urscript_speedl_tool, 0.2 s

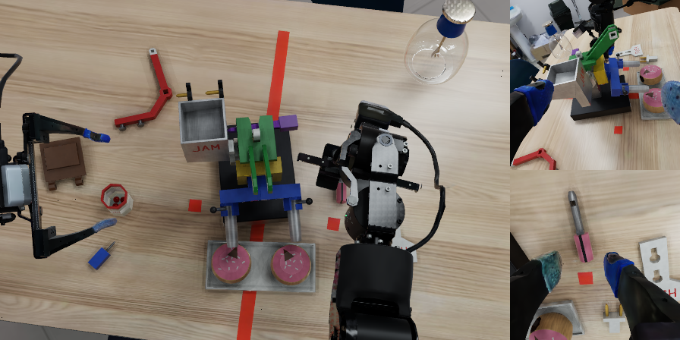R 140 847 269, -2 99 14, 96 5 -26, 34. L -173 661 213, 98 14 13, 9 30 -95, 91. Camera 895, 0 95 32, 100 0 0

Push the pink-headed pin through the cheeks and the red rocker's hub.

speedl(in_tool([-0.051, -0.010, 0.004, 0.12, -0.27, 0.23]), a=5) # right
rq_move(159) # right
speedl(in_tool([0.000, 0.000, 0.000, 0.00, 0.00, 0.00]), a=5) # left
rq_move(0) # left
